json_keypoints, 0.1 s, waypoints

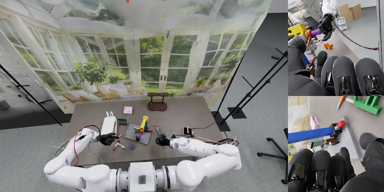R 354 -169 123, 57 0 -82, -17 -98 -12, 36, tips -22 -129 207, -10 -167 202, -10 -118 108, 4 -116 106, 15 -113 97. L 348 208 231, 16 -90 42, -29 -44 -85, 34, tips -20 136 199, -7 167 189, -8 128 111, 4 125 96, 20 119 86. Camera -103 -8 1268, 65 -3 -76, -5 -100 -1
{"right": {"points": [285.5, -169.7, 221.3, 359.0, -141.9, 126.3, 349.6, -196.8, 119.6], "thumb": [-22.4, -128.7, 206.9], "index": [-10.1, -167.4, 201.7], "middle": [-9.8, -117.6, 108.0], "ring": [4.2, -115.5, 106.5], "little": [15.2, -112.7, 96.6]}, "left": {"points": [328.8, 315.4, 181.2, 339.7, 195.8, 208.2, 355.3, 220.0, 254.3], "thumb": [-19.6, 136.5, 198.6], "index": [-6.7, 167.1, 188.5], "middle": [-7.9, 128.4, 111.2], "ring": [4.3, 124.9, 96.3], "little": [20.3, 118.7, 86.2]}}

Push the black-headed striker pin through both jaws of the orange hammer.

{"right": {"points": [285.3, -171.3, 213.4, 354.0, -158.2, 111.6, 331.5, -212.4, 106.5], "thumb": [-21.8, -129.3, 206.7], "index": [-9.6, -166.6, 201.4], "middle": [-9.7, -117.6, 108.1], "little": [15.1, -112.8, 96.4]}, "left": {"points": [354.0, 361.7, 193.1, 353.1, 238.7, 201.1, 362.6, 255.3, 254.9], "thumb": [-19.4, 136.6, 198.6], "index": [-6.6, 166.9, 188.4], "middle": [-8.0, 128.5, 111.1]}}
